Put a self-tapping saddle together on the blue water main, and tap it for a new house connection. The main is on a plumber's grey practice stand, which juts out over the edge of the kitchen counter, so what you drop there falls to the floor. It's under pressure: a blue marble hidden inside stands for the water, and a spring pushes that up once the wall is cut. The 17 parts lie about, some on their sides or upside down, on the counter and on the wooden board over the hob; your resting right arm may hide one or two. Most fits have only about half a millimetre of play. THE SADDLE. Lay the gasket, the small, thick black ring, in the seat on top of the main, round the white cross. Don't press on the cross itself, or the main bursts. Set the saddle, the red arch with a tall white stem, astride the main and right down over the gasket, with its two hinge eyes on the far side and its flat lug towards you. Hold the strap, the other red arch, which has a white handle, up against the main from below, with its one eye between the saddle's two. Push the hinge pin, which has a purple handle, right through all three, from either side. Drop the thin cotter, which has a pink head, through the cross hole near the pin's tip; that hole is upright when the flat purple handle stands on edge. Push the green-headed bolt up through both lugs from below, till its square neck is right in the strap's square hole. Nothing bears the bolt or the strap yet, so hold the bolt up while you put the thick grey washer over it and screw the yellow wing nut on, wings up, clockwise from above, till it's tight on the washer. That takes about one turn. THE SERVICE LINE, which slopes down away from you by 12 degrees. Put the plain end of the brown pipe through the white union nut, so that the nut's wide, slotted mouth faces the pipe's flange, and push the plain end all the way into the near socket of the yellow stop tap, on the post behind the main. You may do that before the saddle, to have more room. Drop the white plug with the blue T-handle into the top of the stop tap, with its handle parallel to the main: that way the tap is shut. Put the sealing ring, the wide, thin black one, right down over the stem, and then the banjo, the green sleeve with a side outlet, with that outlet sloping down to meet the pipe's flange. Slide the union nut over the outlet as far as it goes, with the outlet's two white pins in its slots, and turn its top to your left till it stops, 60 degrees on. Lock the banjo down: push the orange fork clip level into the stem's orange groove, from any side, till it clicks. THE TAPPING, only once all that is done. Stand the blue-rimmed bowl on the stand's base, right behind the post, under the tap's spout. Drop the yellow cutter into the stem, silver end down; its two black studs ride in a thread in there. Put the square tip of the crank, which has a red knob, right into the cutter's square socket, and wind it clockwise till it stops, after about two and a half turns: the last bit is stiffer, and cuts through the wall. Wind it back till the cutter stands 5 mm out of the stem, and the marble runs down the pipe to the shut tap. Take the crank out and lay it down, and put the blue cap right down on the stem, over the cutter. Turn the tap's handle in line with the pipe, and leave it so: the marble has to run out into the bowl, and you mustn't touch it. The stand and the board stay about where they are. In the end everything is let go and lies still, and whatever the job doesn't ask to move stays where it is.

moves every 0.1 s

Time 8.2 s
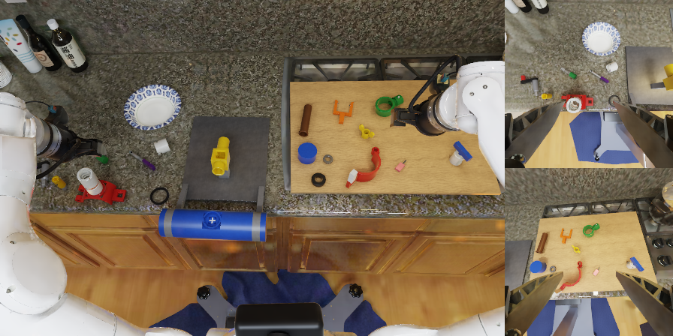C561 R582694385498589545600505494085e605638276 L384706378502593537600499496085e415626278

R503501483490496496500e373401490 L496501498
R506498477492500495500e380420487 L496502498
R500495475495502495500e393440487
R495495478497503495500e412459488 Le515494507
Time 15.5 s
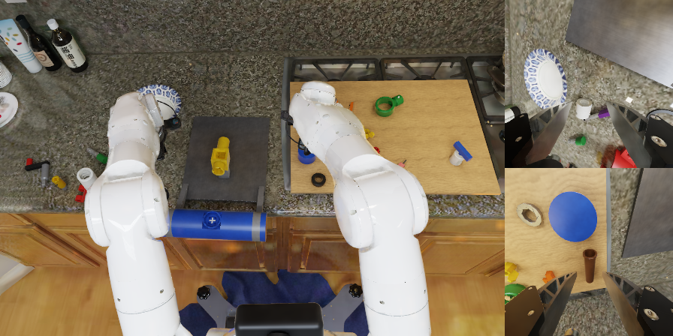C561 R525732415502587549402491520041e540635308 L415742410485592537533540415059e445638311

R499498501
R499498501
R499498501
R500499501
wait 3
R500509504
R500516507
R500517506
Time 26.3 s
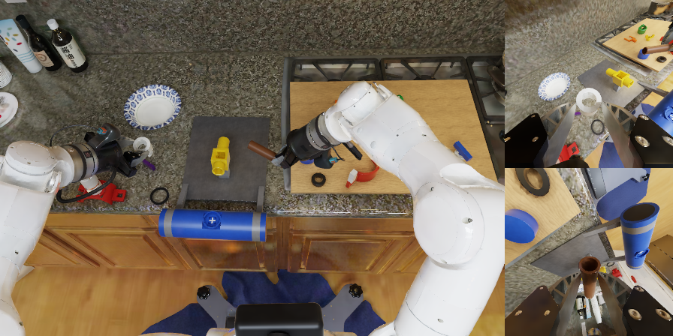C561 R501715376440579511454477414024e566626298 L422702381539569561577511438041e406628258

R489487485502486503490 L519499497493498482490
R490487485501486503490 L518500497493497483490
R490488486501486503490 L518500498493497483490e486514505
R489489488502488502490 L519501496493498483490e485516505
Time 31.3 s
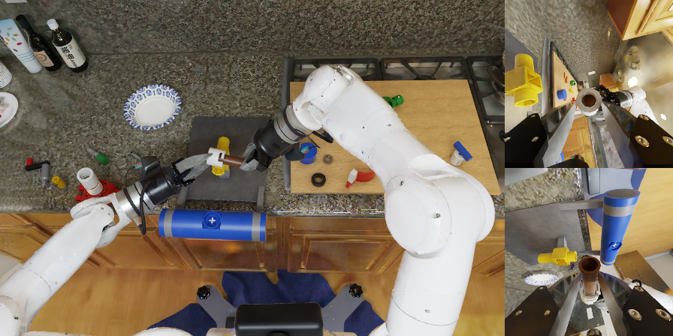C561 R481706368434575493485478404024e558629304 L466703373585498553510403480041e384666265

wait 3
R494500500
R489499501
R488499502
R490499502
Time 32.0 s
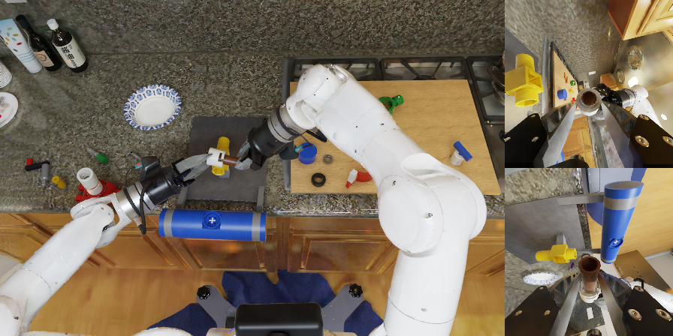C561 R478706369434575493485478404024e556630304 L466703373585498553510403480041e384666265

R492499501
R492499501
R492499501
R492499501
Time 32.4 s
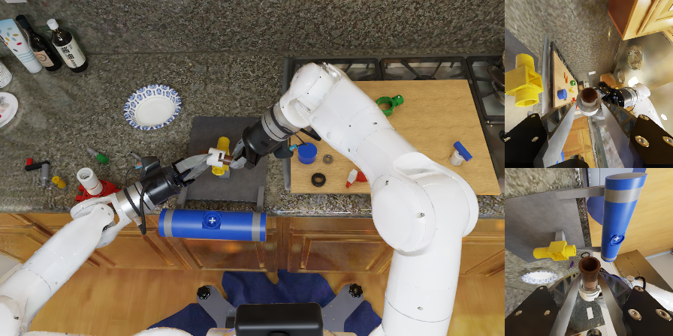C561 R475705370434575493485478404024e554630305 L466703373585498553510403480041e384666265

R494499501
R497500500
hold
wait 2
L500500500500500500514
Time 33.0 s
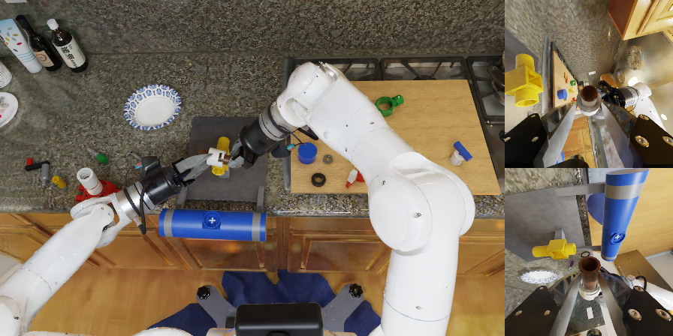C561 R474705370434575493485478404024e553630305 L466703373585498553510403480042e384666265

L500500500500500500512
L500500500500500500511
hold
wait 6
L496500498
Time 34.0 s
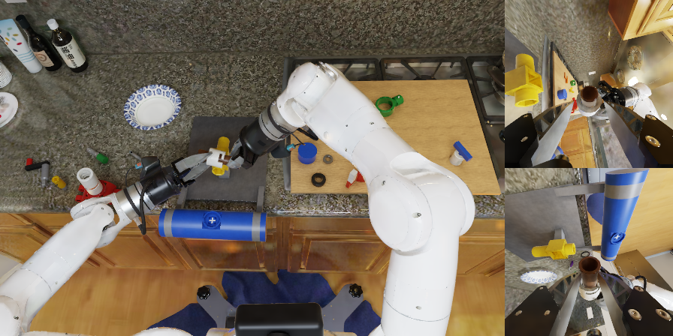C561 R474705370434575493485478404024e553630305 L466703373585498553510403480053e384665264

L492500495
L485501491
L482501489
L482502491
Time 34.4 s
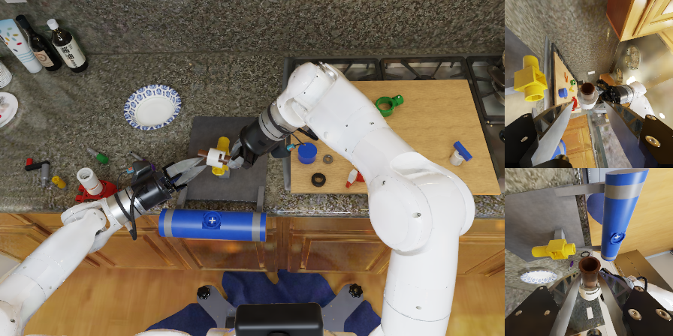C561 R474705370434575493485478404024e553630305 L461702369585497553510403479053e384662262

L490503495
L492502496
L491500494
L491501495
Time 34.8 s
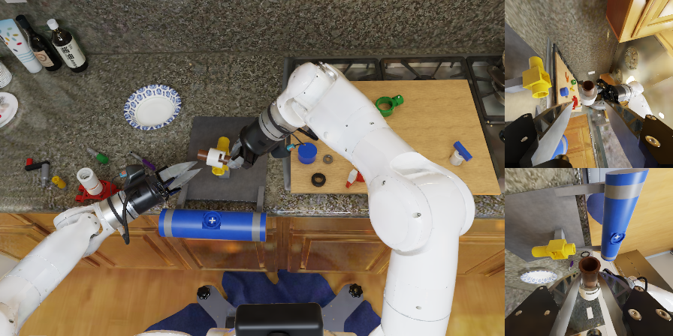C561 R474705370434575493485478404024e553630305 L457703367585497553510403479053e385660261

L492502496
L493500496
L493500496
L493501496
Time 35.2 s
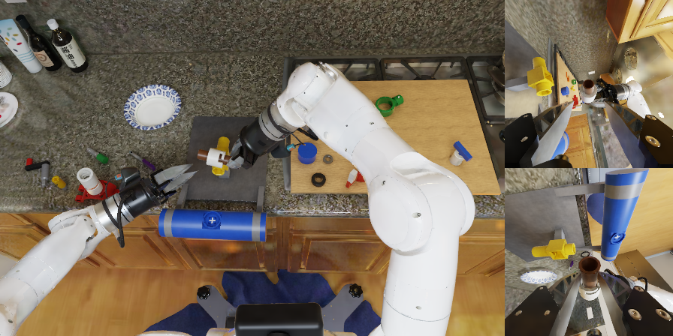C561 R474705370434575493485478404024e553630305 L455703365585498553510403480053e385658261

L494501497
L497500499
hold
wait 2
R498503497496507501490 L488500494501497508506
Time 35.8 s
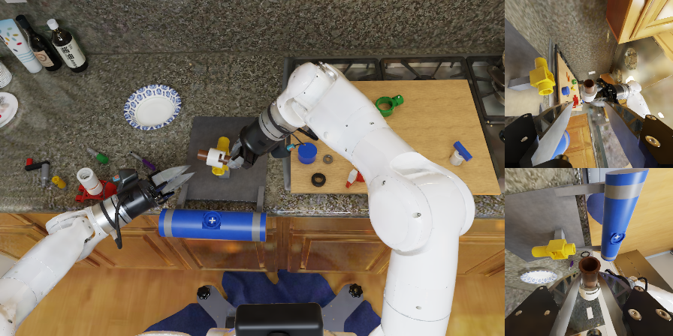C561 R473706370434575493483476404024e554630305 L453703364584499554512403479054e387656260

R495507494493514502490 L475501488501493515506
R495507491492516503490 L467501490501492517500
R495506490492515503490 L465504493501492516500
R498503494496509502490 L478502497501495510500
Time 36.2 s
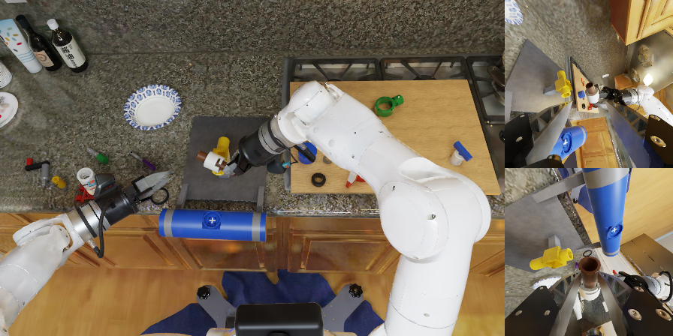C561 R471709367431572499465466413024e556627302 L441703362577516562536409480058e395640255

R497504495496509502490 L477502498501496509500
R495504495494513503490 L470502499501494513500
R497504494495510502490 L473500501501495511500
R497504494495510502490 L474500500501495510500e508492488
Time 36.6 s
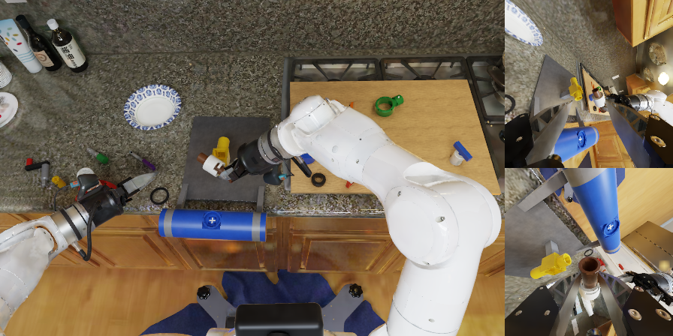C561 R470711365429570505454459422024e558625299 L430704361569527567550416482058e400634251

R496504495494513502490 L468502500501494513500e509491486
R497504494495509502490 L473499501502495511500
R497504494496510502490 L474500501501495511500
R496505495495514502490 L467502501501494514500
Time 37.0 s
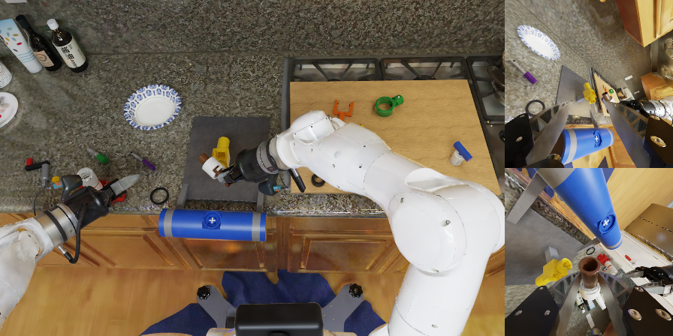C561 R469713363428569512443452434024e558623296 L419704361558537573566426485058e403631248

R497504493495509501490 L474500501501495511500
R497504493495509502490 L474500500501495510500
R496506494494513503490 L468501500502494513500
R496505493495509501490 L473501500501495511500
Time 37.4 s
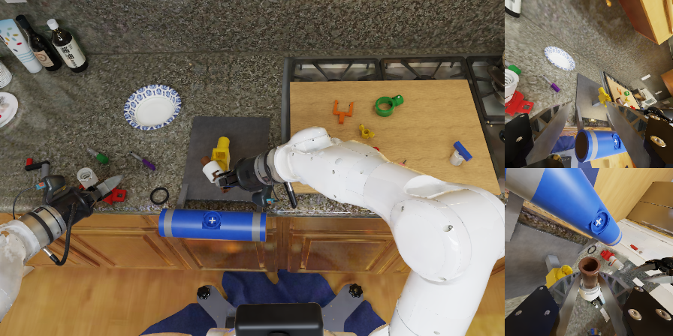C561 R467716361429568517435445448024e558621293 L407705361546544577578438489058e408627245

R496505494495510501490 L474501500501495511500
R495506494494514502490 L468502501502494514500e506497491
R497506492496509501490 L476502500501495510500e503499492
R497505493495509501490 L477503501501495510500
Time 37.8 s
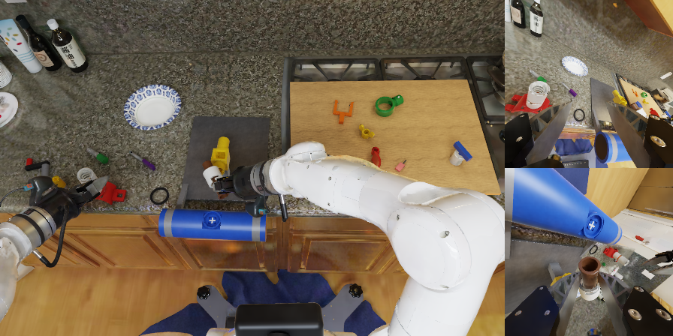C561 R466718359430568524429440463024e556620291 L396705362532549581588452495058e410625243

R496506494493514503490 L470505502501493515500
R494509490493516503490 L467507502502492517500
R494510489492516502490 L470510502502493517500
R494509489492515502490 L474516502501493516500
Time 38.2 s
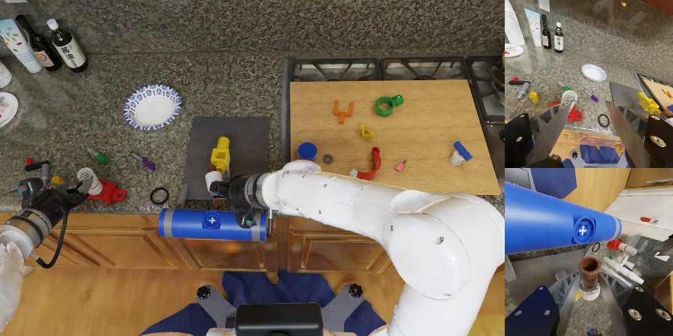C561 R464721356434568532426434487024e554618289 L382708363510552585597476504058e413623244

R494508491492515503490 L477518504501492516500
R494508491493515502490 L486526506501493516500e498500509
R495507492494513502490 L495530508501494515500e494502513
R496505493496507501490 L503522505500497508500
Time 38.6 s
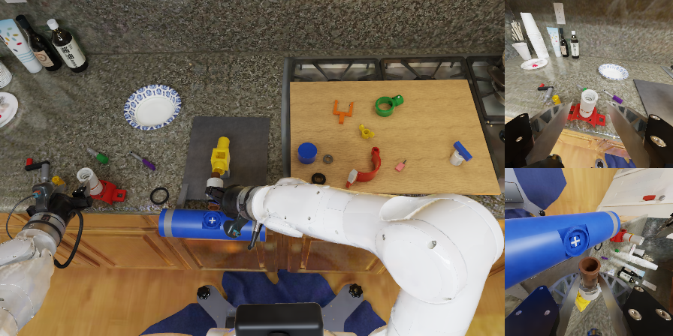C561 R462724353439569538428431508024e552618288 L375717365489551586599497514058e413623248

R498504498497505501490 L505518504500498506500
R498503500497505501490 L500516506501497508500
R498503499497504501490 L504520505500497507500
R498502500498504500490 L504516504500498505500
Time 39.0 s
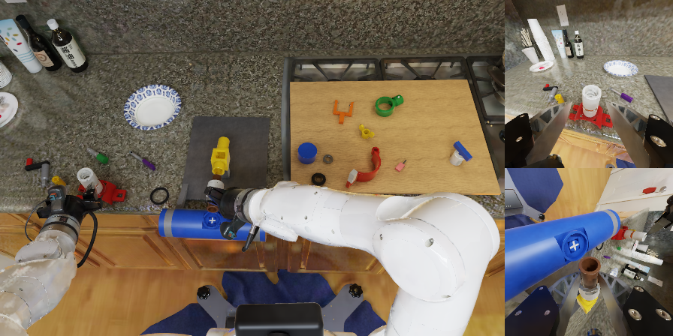C561 R462726353441570540430431516024e551618289 L374723367480548585598508519058e411624254

R498502501499503500490 L504513503500499504500
R498501500 L502508502
R499500503 L503504501
R500500506500501500490 L502501501
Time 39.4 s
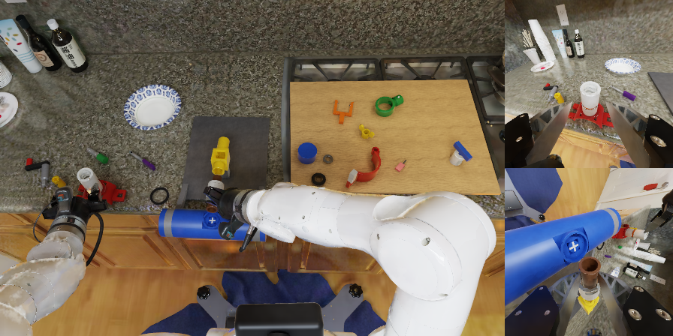C561 R461726353441570540430431518024e551619289 L374725368477547585597511520058e410624257

R500501509 L502500501
R501502509
R501502507500501500490
R501501504
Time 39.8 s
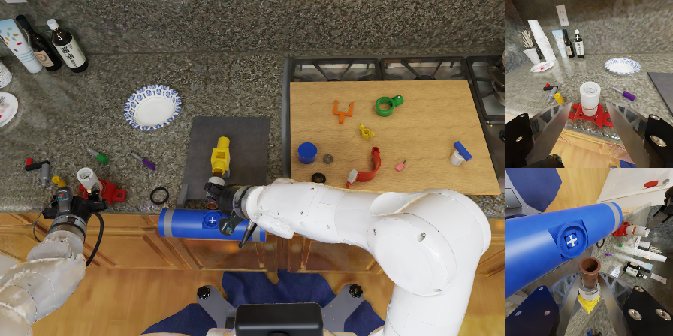C561 R461727356442570541430431519024e550619291 L374725368478547585597511520058e410624257

R501500502
R500499502
R500499502
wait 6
R500501503
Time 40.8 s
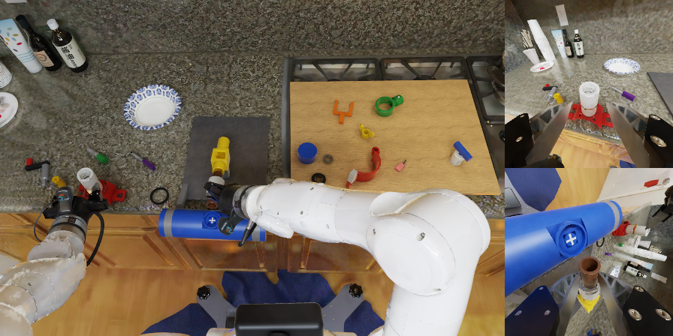C561 R461727357442570541430431519024e550620291 L375725368478547585597511520058e411624257

R500501505
R500501506
R500501506
R500501504
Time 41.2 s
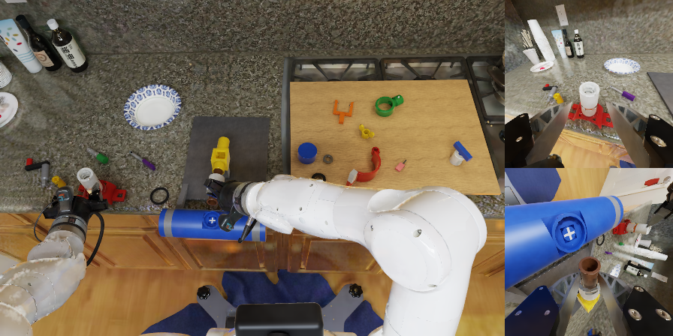C561 R461727359442570541430431519024e549620292 L375725368478547585597511520058e410624257

R500501505
R500501507
R501500506
R500499503
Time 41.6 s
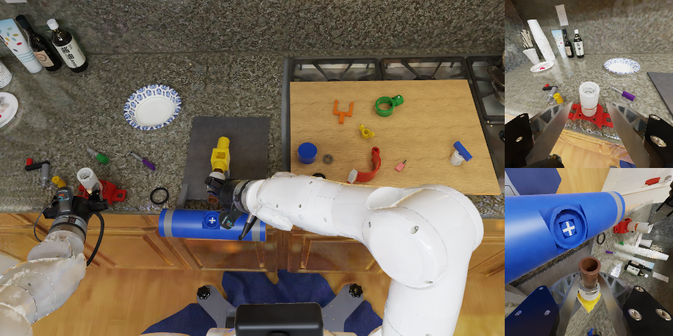C561 R461728360442570541430431519024e549621293 L375725368478547585597511520058e410624257

hold
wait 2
R501499503
R501500506
R501500508
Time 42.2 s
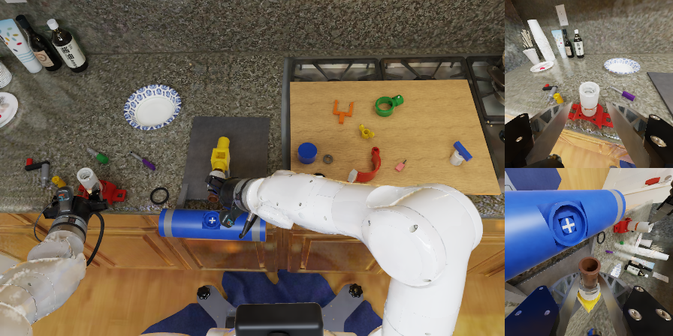C561 R462728361442570541430431519024e549621294 L375725368478547585597511520058e410624257

R501500509
R501500509
R502500509
R501499506
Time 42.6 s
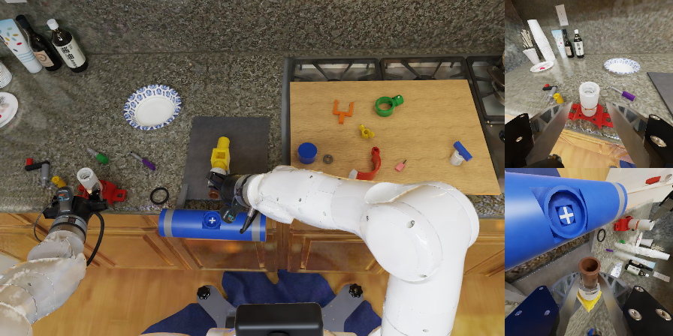C561 R462729364442570540430431519024e549622295 L375725368478547585597511520058e410624257

R501499503
R501498503
R501498503
R501499503
R501499503
R501498503
R501498503
R501499503
R501499503
R501498503
R501498503
R501499503
R501499503501501501514
R501498503501501501512
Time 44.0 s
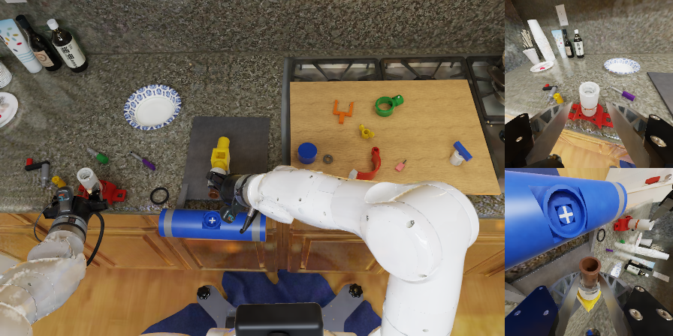C561 R462728364441570541430431519029e549622295 L375725368478547585597511520058e410624257

R501499503501501500510
hold
hold
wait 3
R503496496
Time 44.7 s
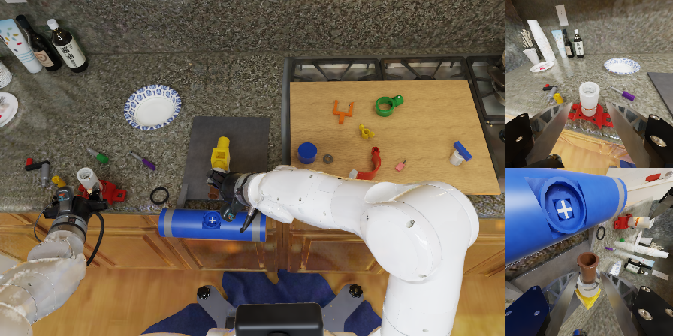C561 R462728365442570542430431519034e549622294 L375725368478547585597511520058e410624257

R506492494
R513483490
R518477486
R513484492
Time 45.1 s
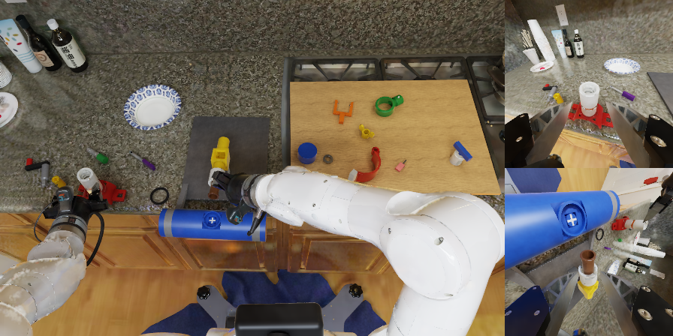C561 R467722361442570542430431519034e554618289 L375725368478547585597511520058e410624257

R505495498
R502501499
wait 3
R515496502498503504493
R529491503496506508493
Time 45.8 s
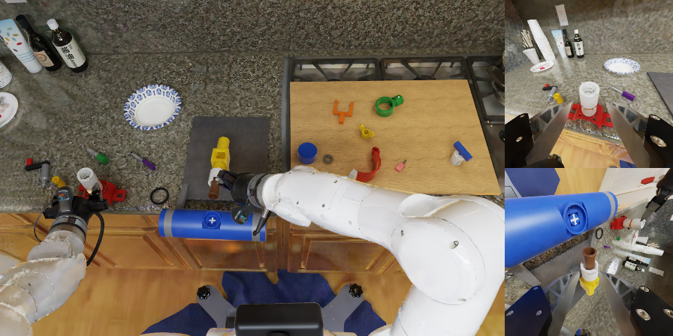C561 R471720361440569542433429522030e559618287 L375725368478547585597511520058e410624257

R534489505495508509495
R533489505495508509500
R534489505496508510500
R534489505496508510500
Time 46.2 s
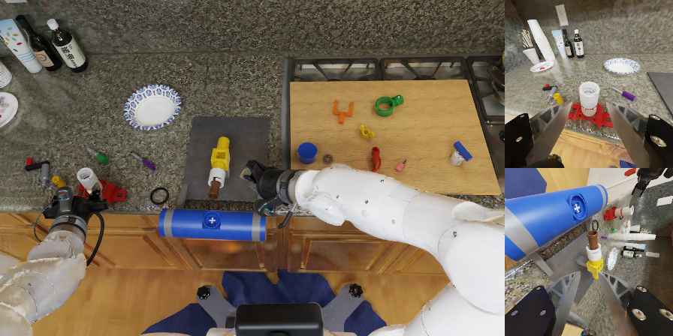C561 R485716363437564544446423533028e572619283 L375725368478547585597511520058e410624257

R534490504495508510500
R535489505496508510500
R534489505496508509500
R534490505496508509500
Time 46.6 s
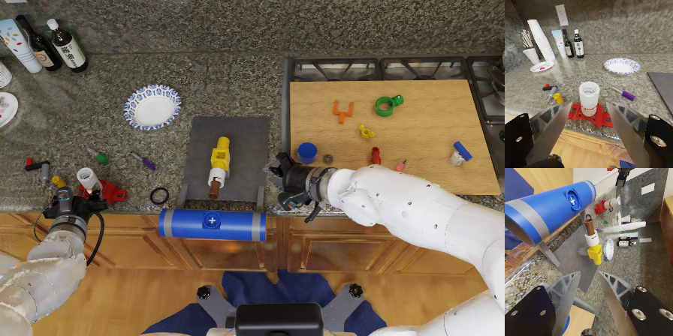C561 R498712365434558547460419543028e585622278 L375725368478547585597511520058e410624257

R535491505495509509500
R534493504495508509500
R534492504496508510500
R536493505496508510500
